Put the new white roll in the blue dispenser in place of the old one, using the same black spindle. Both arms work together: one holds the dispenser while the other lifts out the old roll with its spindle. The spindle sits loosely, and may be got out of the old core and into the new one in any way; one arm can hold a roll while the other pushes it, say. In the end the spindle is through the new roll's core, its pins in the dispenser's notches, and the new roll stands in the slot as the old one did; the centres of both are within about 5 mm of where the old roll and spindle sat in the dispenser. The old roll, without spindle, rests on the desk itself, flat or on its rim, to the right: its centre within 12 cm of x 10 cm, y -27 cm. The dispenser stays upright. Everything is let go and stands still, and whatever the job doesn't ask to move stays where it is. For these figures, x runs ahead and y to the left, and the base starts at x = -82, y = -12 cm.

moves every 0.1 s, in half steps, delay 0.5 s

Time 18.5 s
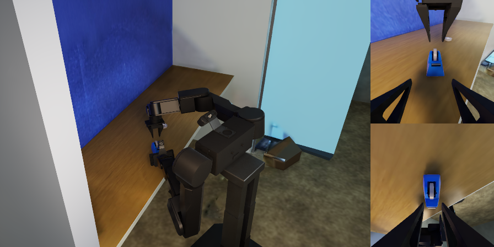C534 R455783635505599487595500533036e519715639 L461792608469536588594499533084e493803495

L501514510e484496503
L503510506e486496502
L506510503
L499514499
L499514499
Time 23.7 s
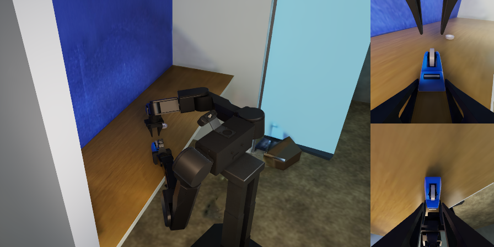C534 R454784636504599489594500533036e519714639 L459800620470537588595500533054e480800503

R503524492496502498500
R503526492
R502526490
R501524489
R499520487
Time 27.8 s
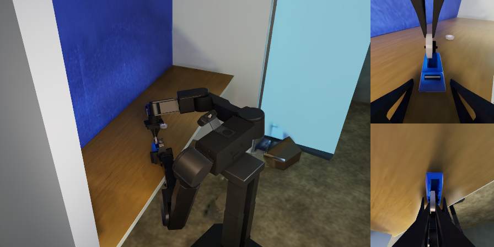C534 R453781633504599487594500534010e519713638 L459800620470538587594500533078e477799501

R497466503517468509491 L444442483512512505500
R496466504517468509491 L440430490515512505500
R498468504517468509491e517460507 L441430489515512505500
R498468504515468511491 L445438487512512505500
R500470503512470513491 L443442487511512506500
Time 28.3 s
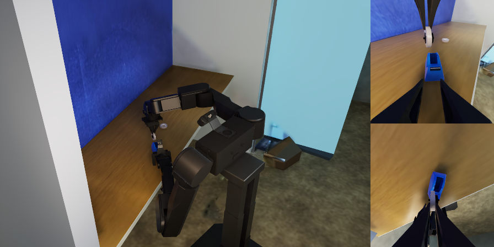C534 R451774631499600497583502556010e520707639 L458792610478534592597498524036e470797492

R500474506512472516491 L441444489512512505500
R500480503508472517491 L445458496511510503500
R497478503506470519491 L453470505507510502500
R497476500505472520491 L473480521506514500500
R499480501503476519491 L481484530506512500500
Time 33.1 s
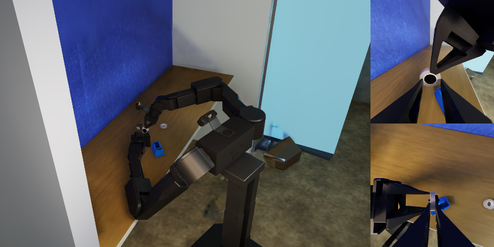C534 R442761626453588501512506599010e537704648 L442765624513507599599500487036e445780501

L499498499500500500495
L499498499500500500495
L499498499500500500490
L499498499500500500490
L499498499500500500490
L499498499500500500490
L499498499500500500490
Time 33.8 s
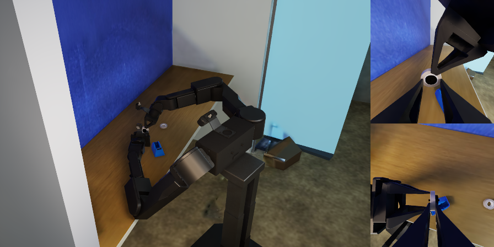C534 R442761626453588501512506599010e537704648 L441765624512507599599500488032e445780502

L500498500500500500492
L501498499500500500494
L501498499500500500495
L501498499500500500495
hold
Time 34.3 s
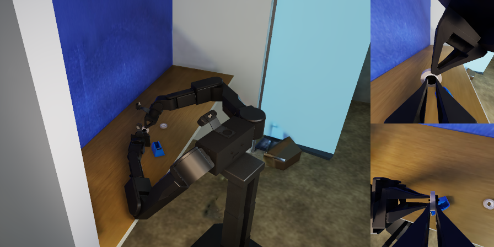C534 R442761626453588501512506599010e537704648 L441765624512507599599500488012e445780502

hold
hold
L500498497500500500505
L500498494
L502498493
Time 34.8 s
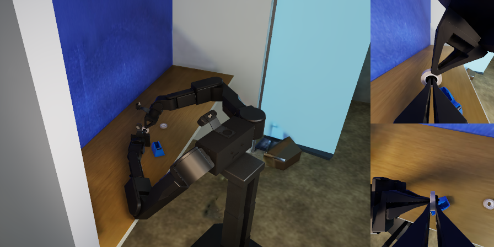C534 R442761626453588500512506599010e537704648 L441765624512507599599500488003e444780502

L502498490
L503498492
L502498493
L502500493
L502500493
L502500493
L502500496
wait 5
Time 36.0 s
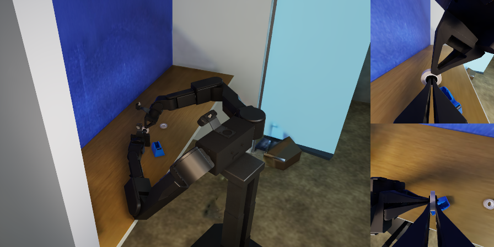C534 R442761626453588500512506599010e537704648 L441765623512507599599501488003e444780501

L501500499500500500533
L501500499500500500533
L500500500500500500521
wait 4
L498500504
L498500507
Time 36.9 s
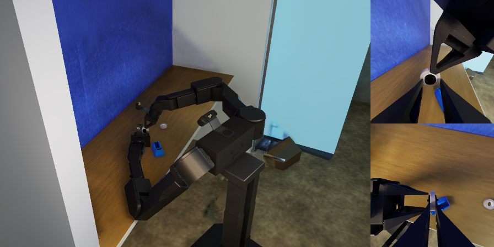C534 R442761626453588500512506599010e537704648 L442765623512507599599500488034e445780501

L498500510
L498500513
L497500511
L495500510
L498498510
L498498510
L498498510
L500496508
L501494507
L501498504
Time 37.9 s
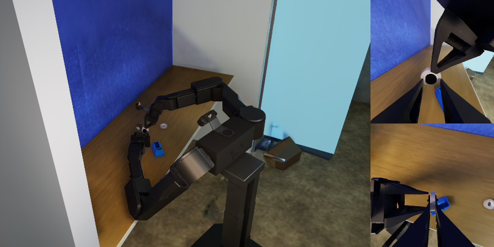C534 R442761626453588500512506599010e537704648 L441765623512507599599500488034e445780501

hold
hold
hold
L501498501500500500465
L500500500500500500465
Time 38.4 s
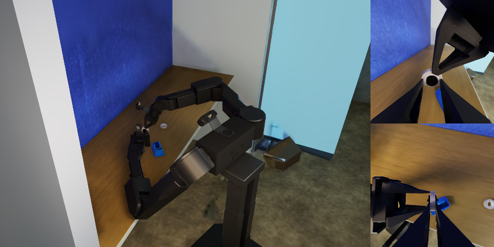C534 R442761626453588500512506599010e537704648 L441765624512507599599500488034e444780502

L500498500500500500478
L500500500500500500478
L500498500500500500478
L498498491
L498498483
L497496476
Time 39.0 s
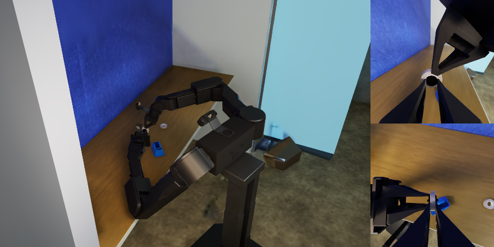C534 R442761626453588501512506599010e537704648 L441765624512507599599500488022e444780501

L497496470
L498496464
L496498460
L498496456
L497494452500502500490
R517508525500504500491 L496494460499510501490
R533516548500508497491 L494494473497516503490
R545526567502510496491 L485494481496514504490
R545532565502510496491 L472492490493514504490
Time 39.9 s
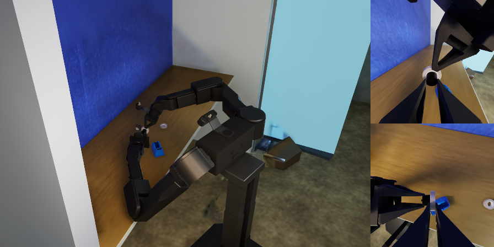C534 R442761626453588500512506599010e538704649 L440765619512507599599500488022e443779498

R545538559500510494491 L476496492490518504490
R546536560500508494491 L472500496490518507490
R546534563500510494491e545526514 L472500496491518505490
R546536572503512494491e543528512 L471502494490518504490
R542534564499512496491 L471502494490518504490
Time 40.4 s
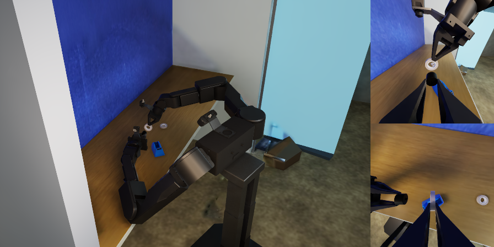C534 R448763636452588503517506598010e545705651 L441763614527509596596500473022e439775494

R542526567500512497491 L468500494490518504490
R543524569500512497491 L471500494490518504490
R547532570502512496491 L469502496488516505490
R546534569502512496491 L473500497489516502490
R548536568502512493491 L475498499490518501490
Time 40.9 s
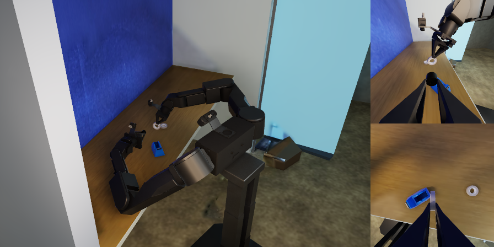C534 R458770650456589507523504597010e555708654 L440761614546517587588502453022e431764499

R549536569502512493491 L479496503491518502490
R549534569500512494491e532524503 L484498506494508500490
R550534571500512494491e531526502 L490500504
R548534568500514497491 L497504497
R545530570503512497491 L499504496
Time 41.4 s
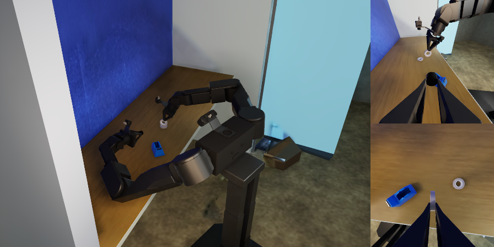C534 R467774664457590511530503595010e563710656 L435761612561526575577501436022e425753506

R541532563502510496491 L500502497
R537534550500510494491 L500504497
R525540531500508497491 L500504497
R519546518 Le495488494
R517542509 L499502496e493486495
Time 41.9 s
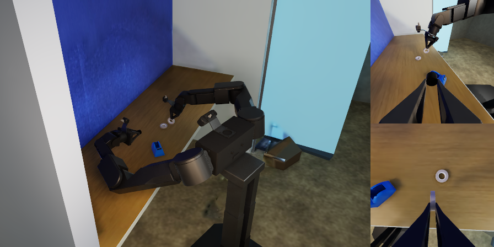C534 R477780679460590515536501593010e569714656 L434760613564528572575500433022e424748511

R511536506 L496502496
R506532503 L489488497
R506536500 L494486500
R504530496 L497490500
R499524496 L500496500
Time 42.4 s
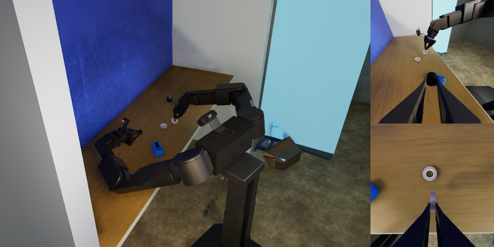C534 R481787686461591517541501591010e570716656 L435762613565527571574498432022e424747511

R496524493
R496526493 L503498500
R498528491 Le493486498
R497526494e492520497 Le493484498
R499524493e493520498
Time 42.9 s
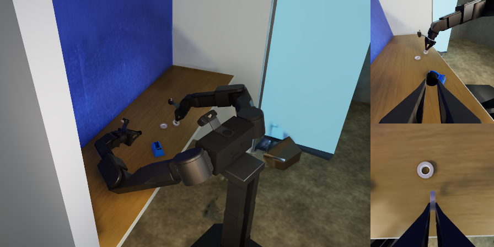C534 R483790688461591518542500591010e570718656 L434761613564527572575499433022e423746510

R495518491 L503498500
R492506494 L506496500
R490502495 L504498502
R492504494
R492504494
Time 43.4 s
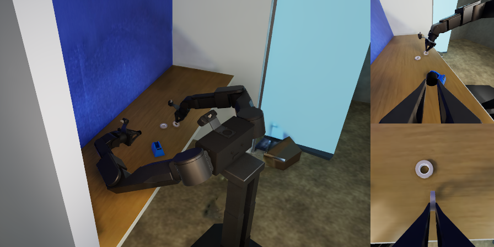C534 R483794688462591518541499591010e569720656 L433761613564527572575499433022e422745510

R492504494
R497504497
hold
hold
hold
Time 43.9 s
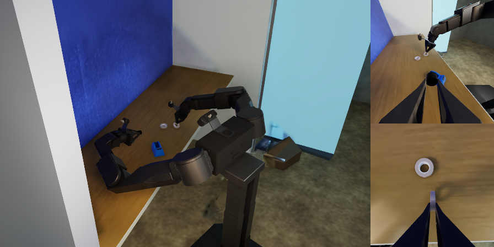C534 R482795687462591518541500591010e569721656 L434761613565527571574499433022e422745510

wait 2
R503502500499500499531
R503502500499500499531
R500500500500500500524
R496496498500500500506
R497494497
R496494498
R497494500
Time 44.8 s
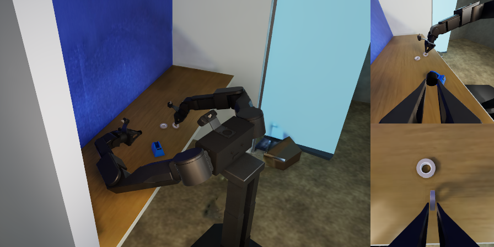C534 R483796687463591517541500591034e568721656 L434761613565527571574500433022e422745510

R497474500
R497454500
R484442503500498497500
R474438510499500496500
R448458517495502488535
R428478519491500481535
R444486521496502487521
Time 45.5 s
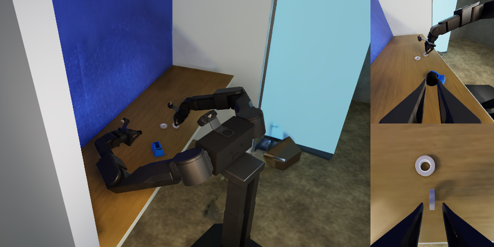C534 R483795686465592516541500591039e566721655 L434761613565527571574500433022e422745510

R463500531500506494505
R481514533499506496500
R474520531500508494500
R482512513
R489514512e478514490
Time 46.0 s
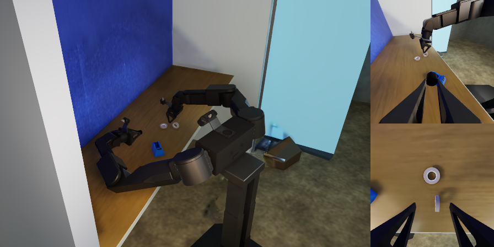C534 R471788686475596510539500592072e554718654 L434761613565527571574500433022e422744511

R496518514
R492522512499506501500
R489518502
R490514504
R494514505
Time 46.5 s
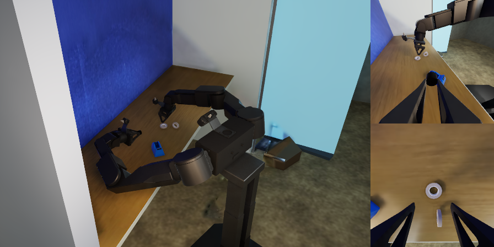C534 R464790690478597511539498592073e541719650 L434761613564527571574500433022e422744510

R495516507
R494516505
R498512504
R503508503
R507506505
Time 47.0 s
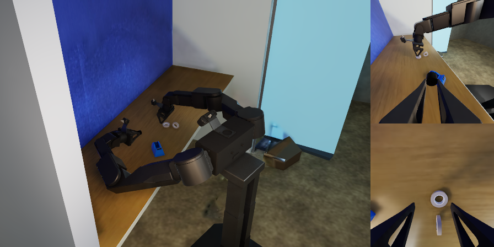C534 R461793691478597511540499592073e536721648 L434761613564527571574500433022e422744510

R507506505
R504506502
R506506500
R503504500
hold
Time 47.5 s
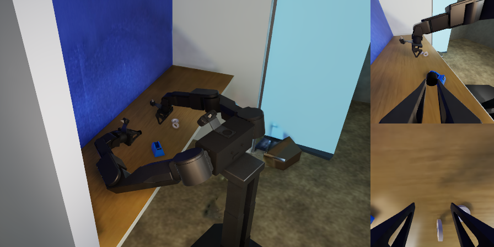C534 R460794692478597511541499591073e533722647 L434761613564527571574500433022e422744510

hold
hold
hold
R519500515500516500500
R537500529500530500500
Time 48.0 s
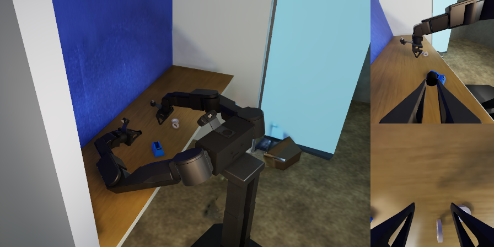C534 R460795692478597511541499591073e534722647 L434761613564527571574500433022e422744510

R548502529497534500500
R553502535497536500500
R545502529499530501500
R536500522499524501500
R530502516499520501500
R518500508499512501500
R517500507499508501500
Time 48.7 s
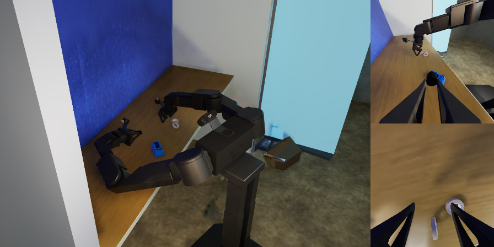C534 R468795699482597517563498578073e537723648 L434761613564527571574500433022e422744510

R518498508499510501500
R521500511499512501500
R522500512497510500500
R518500511497510500500
R521500514500512500500
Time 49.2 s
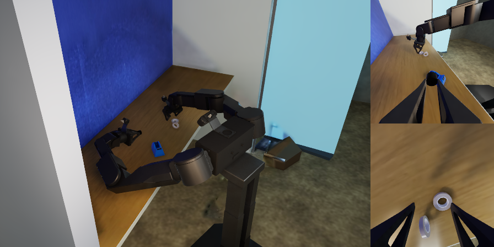C534 R473796703484597519575499567073e541723650 L434761613564527571574500433022e422744510

R521500514500512500500
R515500508499506501500
R511500506
R511500506
R512500505
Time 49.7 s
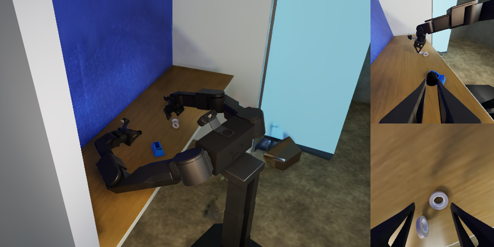C534 R476796705486597521580499560073e542724650 L434761613565527571574500433022e422744510

R512500505
R511498506
R508498503
hold
hold
hold
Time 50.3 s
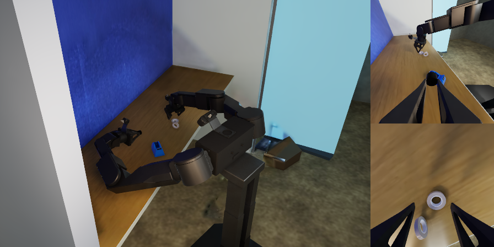C534 R477796705486597520582500558073e542724650 L434761613564527571574500433022e422744510

R500510500
R500520500
R504528499
R501526499
R494520497
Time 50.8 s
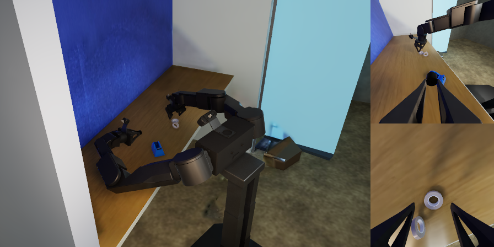C534 R478796706486597520582500557073e543724650 L434761613565527571574500433022e422744510

R490508495
R488508492
R488512492
R489518494
R490518492
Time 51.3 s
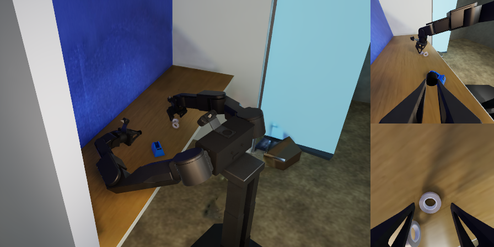C534 R481801707486597521582500557073e543726650 L434761613565527571574500433022e422744510

R489508494
R489502494
R488500495
R486498494
R488498492
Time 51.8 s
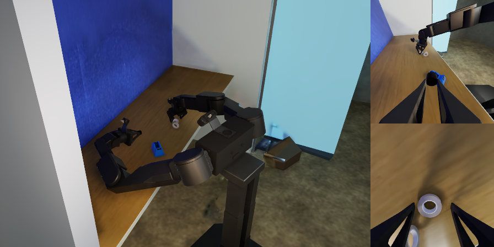C534 R480804707486597521582500557073e542727650 L434761613564527571574500433022e422744510

R488500492
R489498494
R492498497
hold
hold
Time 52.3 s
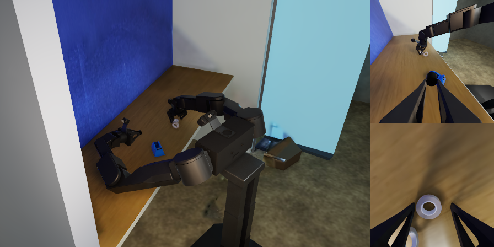C534 R480804707486597521582500557073e541728649 L434761613564527571574500433022e422744510

hold
hold
hold
R501498501500500500460
R500498500500500500460
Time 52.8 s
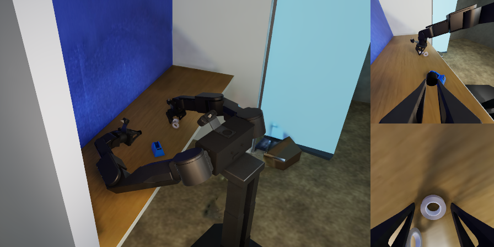C534 R479805706486597520582500557073e540728649 L434761613564527571574500433022e422744510

R500498500500500500460
R500498500500500500460
R500498500500500500460
R500498500500500500460
R500470500
R500442500
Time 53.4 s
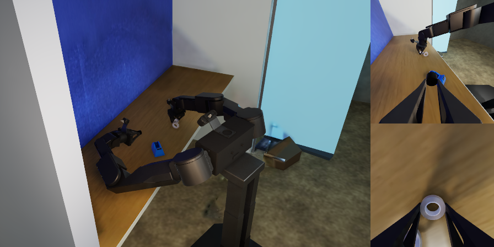C534 R479805706486597520582500557047e540728649 L434761613564527571574500433022e422744510

R496422501
R497410508504496504490
R492428491505488512490
R489450475505482520490
R484466458503478527490
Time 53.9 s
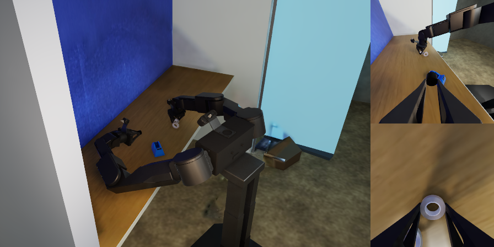C534 R479803704487597519582500557047e542727650 L434761613564527571574500433022e422744510

R480472448503474530490
R481486437500470530490
R485494436500472527490e565534503
R487490441500474527490e559534500
R486486443501474531490
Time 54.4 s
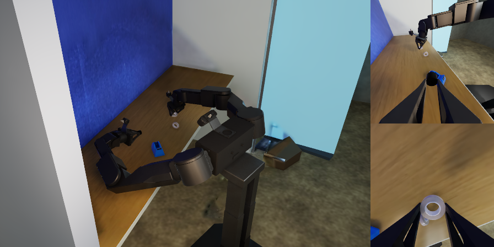C534 R476786702472594521577509563047e553722653 L434761613564527571574500433022e422744510

R489482446501476531490
R491484446501476528490
R490488447501476528490
R489488446501474528490
R491488449500476527490
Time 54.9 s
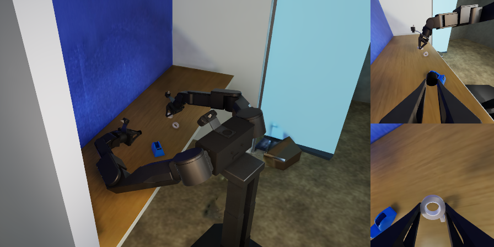C534 R469782688443581512554526580047e567727655 L434761613564527571574500433022e422744510

R492488453500478527490
R491486451501478528490
R491490451503478527490
R491490451503476527490
R487490453503476527490e495532491
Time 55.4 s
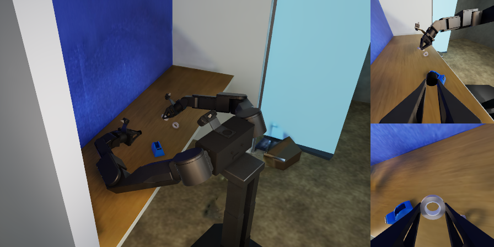C534 R463777674422562497525536590047e573731654 L434761613564527571574500433022e422744510

R484494458503480527490e488536489
R477494451499478528490
R479496449500476527490
R478494455503478527490
R480496456502480526490
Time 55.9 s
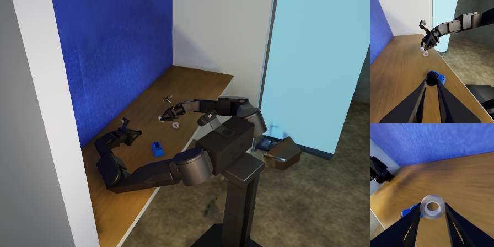C534 R459771662410538479493536593047e574736653 L434761613564527571574500433022e422744510

R480496454500478527490
R478494452500478527490
R477494456499480525490
R478494455500478527490
R475492458500480527490
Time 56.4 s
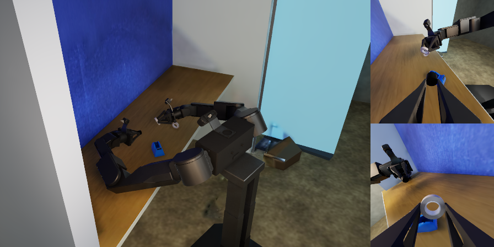C534 R454766648410513459464529589047e567743651 L434761613564527571574500433022e422744510

R474486459500480527490
R475480458500478530490
R469476463499484525490
R468470470499488520490
R483478481504492513490
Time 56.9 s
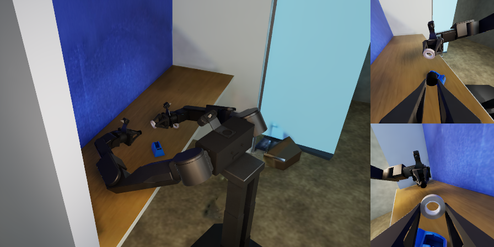C534 R450763635421491439439514578047e555748647 L434761613564527571574500433022e422744510

R481484488500498506490
R482492486
R480492481
R487490485
R489492488e491484502
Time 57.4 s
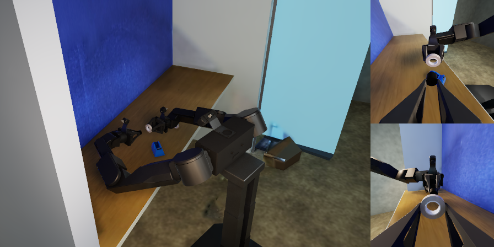C534 R445761624435477428426501567047e543750643 L434761613564527571574500433022e422744510

R489494488e490482504
R490498482506496500490
R489492485
R487494482
R491492484
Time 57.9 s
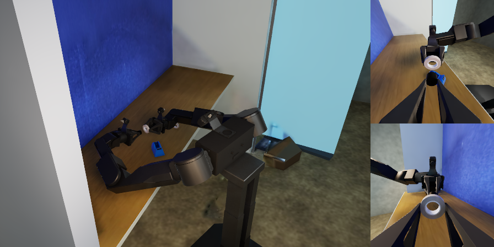C534 R442760623434474429427501568047e541750642 L434761613564527571574500433022e422744510

R495494488
R496492493
R496492493
R496492493
R496494493
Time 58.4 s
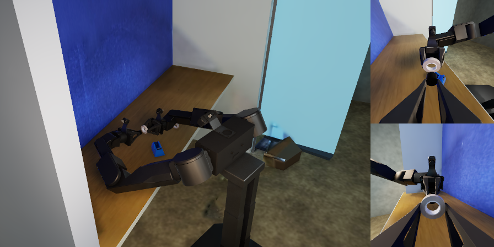C534 R440761620434475429426501568047e539749641 L434761613564527571574500433022e422744510

R497492494
R499496496
R500498497
R500498497
hold
hold
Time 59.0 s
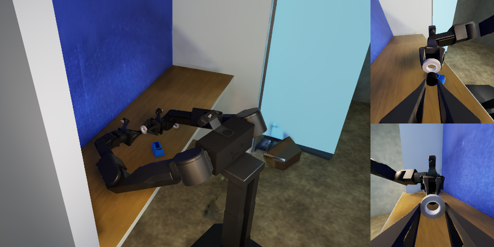C534 R440760620435476428426500567047e539749641 L434761613564527571574500433022e422744510

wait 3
L503500503499500501490
L507500507496502504490
L511500509
L511490512
L512488513
L515490514
L512488511
L510490508
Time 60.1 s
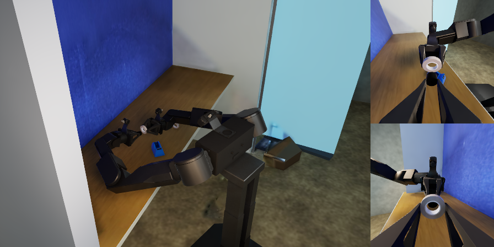C534 R440760620435476428426500567047e538749641 L434762613564530571574499433022e422744510

L507490505
L507490505
L507490505
L507490505
L507490505
